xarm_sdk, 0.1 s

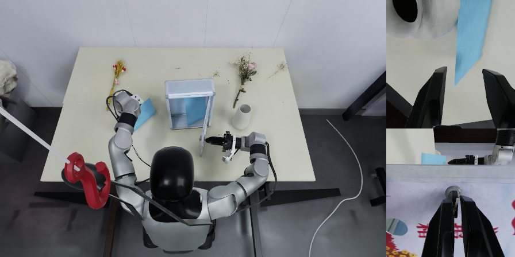R 279 -114 136, 12 99 -2, 1 2 100, 5. L 386 243 125, 14 23 -96, -65 -71 -27, 35. Camera -137 -42 1019, 47 -1 -88, 0 -100 1
right.set_servo_cartesian([278.9, -114.4, 136.0, 91.0, -0.6, 173.4])
right.set_gripper_position(48)
left.set_servo_cartesian([386.2, 242.9, 125.2, -164.4, 2.8, -41.6])
left.set_gripper_position(366)

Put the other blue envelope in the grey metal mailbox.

right.set_servo_cartesian([278.8, -114.3, 135.9, 91.0, -0.6, 173.5])
right.set_gripper_position(0)
left.set_servo_cartesian([391.4, 244.3, 106.3, -164.2, 2.5, -41.3])
left.set_gripper_position(459)
